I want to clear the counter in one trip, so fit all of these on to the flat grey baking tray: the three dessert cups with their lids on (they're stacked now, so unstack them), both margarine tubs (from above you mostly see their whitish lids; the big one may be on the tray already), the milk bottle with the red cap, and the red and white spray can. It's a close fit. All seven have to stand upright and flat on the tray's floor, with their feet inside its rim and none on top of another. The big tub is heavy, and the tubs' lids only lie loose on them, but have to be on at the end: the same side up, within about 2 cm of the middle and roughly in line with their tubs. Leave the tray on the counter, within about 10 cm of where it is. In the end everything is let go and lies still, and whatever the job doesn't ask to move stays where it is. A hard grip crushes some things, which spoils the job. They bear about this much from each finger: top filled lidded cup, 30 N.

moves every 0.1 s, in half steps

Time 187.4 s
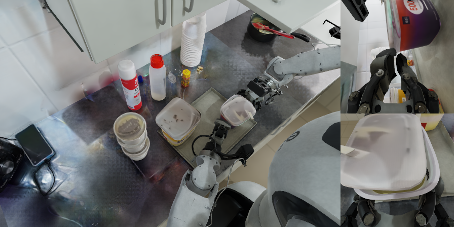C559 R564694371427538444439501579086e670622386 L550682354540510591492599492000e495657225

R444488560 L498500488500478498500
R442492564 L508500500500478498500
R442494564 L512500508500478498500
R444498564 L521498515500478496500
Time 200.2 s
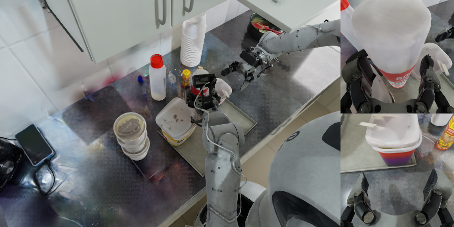C559 R562691404425537445440499580107e649614394 L525663378483530594598500518086e536681249

L500504498
L500502500
hold
hold
L505498476
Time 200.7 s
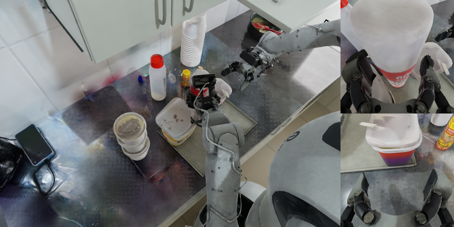C559 R562691404425537445440499580107e649614394 L525664377483531594598499518086e536682248

L508496452
L494496434
L480496431
L442498436500494502505
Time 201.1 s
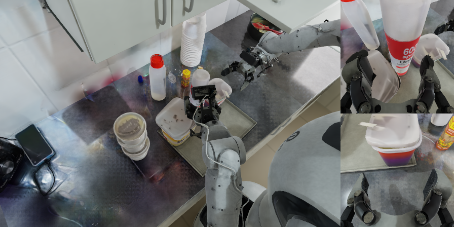C559 R562691404425537445440499580107e649614394 L523663365483531594598499518087e536682238

L416498443500492502505
L405498471500490502506
L406498499500490502500
L417498537500490500505
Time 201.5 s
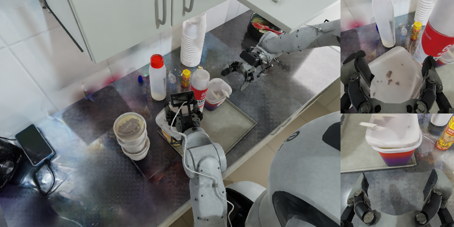C559 R562691404425537445440499580107e649614394 L505663361477531592597499524093e531681235

L424496563500488502500
L445496590500492500500
L457500603500494500500
L473506589e495486584
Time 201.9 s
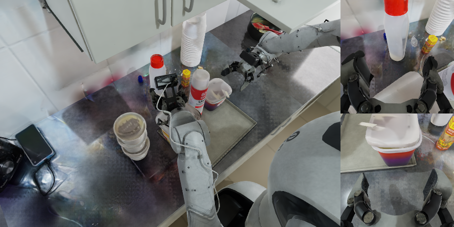C559 R562691404425537445440499580107e649614394 L494663378472531591595499530096e527679251

L480512569e500488562
L489508536
L494502510
hold
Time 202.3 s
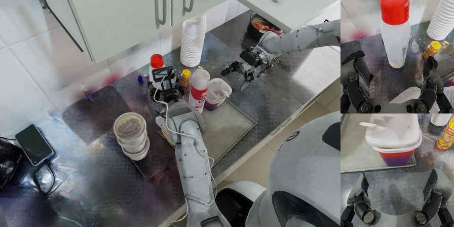C559 R562691404425537445440499580107e649614394 L492664385472531591595499530096e527677258

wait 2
L493510524
L486520546
L482522563
L480520571
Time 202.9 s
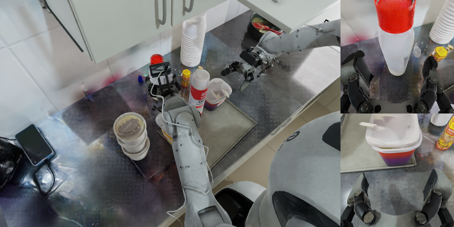C559 R562691404425537445440499580107e649614394 L489668395472531591595499530096e526675264

L482510563
L486502552
L493498528500500500464
L498498510500500500464
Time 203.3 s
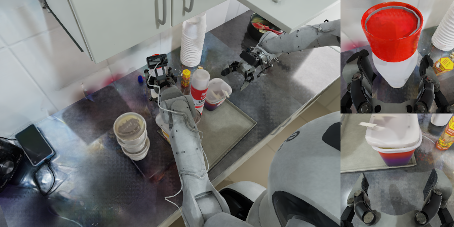C559 R562691404425537445440499580107e649614394 L487669403472531591595499530077e524671272

L500500502500500500476
L500498500500500500492
L500498500500500500493
L500498500500500500493
L500486500
L500474500
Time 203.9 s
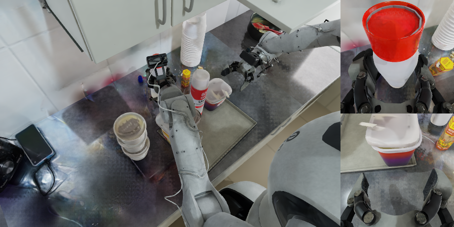C559 R562691404425537445440499580107e649614394 L487668403472532591595500530068e524671272

L500458502
L500452502
L500466502
L500484500
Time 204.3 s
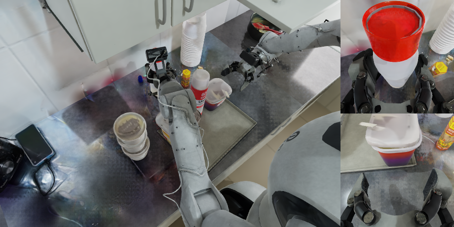C559 R562691404425537445440499580107e649614394 L487662403472531591595500530068e523669274

hold
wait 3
L492470494500496500490
L486440488500492500490
L463426467504484502490
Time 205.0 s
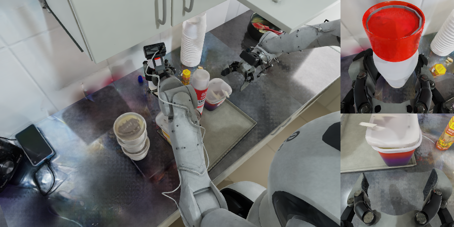C559 R562691404425537445440499580107e649614394 L484655400468532589594499534068e522669274

L446434448502476502490
L439456422500470500490
L445464410502468502490
L477468409502478502490
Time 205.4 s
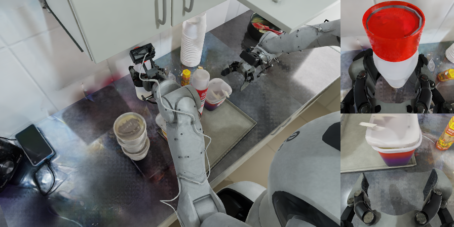C559 R562691404425537445440499580107e649614394 L473646385450531581585500553068e521670271

L507466414500488500490
L539454421500498500490
L562446426502506502490
L580440435502514502490
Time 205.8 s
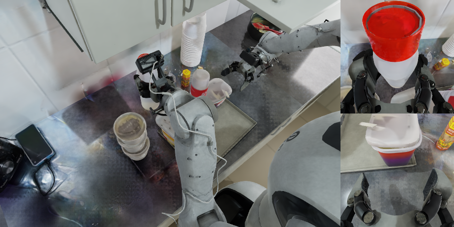C559 R562691404425537445440499580107e649614394 L482637368450532580585499553068e522673265

L586444443502518502490
L593442453502522502490e512504502
L595446457500524502490e510500512
L599444465502528502490
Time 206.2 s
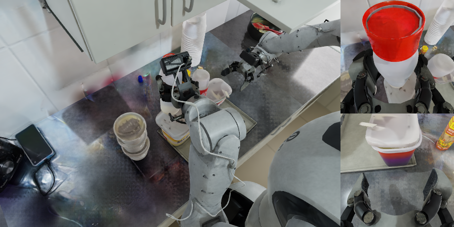C559 R562691404425537445440499580107e649614394 L502626359464532588592499538068e521673264

L603444469504532502490
L597452477502536504490
L585458481500538510490e422442491
L588480497500538504490e466470499
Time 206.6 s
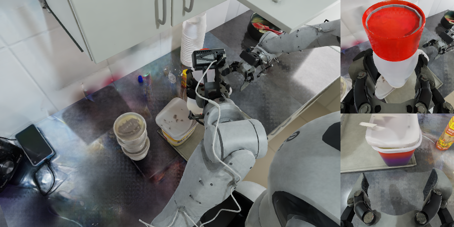C559 R562691404425537445440499580107e649614394 L523618355490531594599498511068e502663259

L578494507502534504490
L575534518500524502490
L569564524500516500490e505516472
L561596524496506500490e508522454
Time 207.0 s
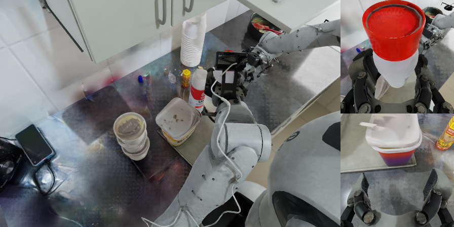C559 R562691404425537445440499580107e649614394 L537625359504529596600500496068e503665256

L541614521496494500490
L529618517
L512618514494498498490
L494610512
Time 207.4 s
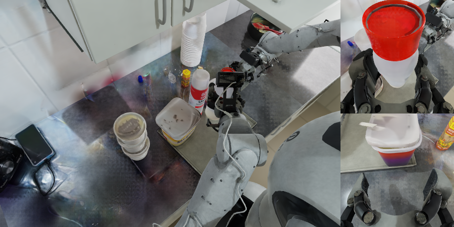C559 R562691404425537445440499580107e649614394 L541646363501529596600499499068e508671245

L494606510
L490590506
L492576504
L494560504
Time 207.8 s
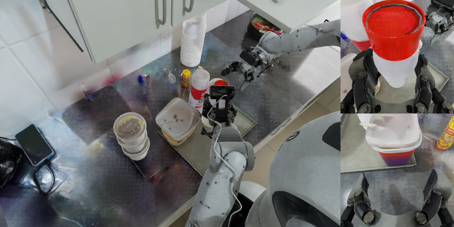C559 R562691404425537445440499580107e649614394 L540660364501530595600499499068e511673237

L494552504
L496536502
L498524500e514506490
L500512500500502502524e512506494
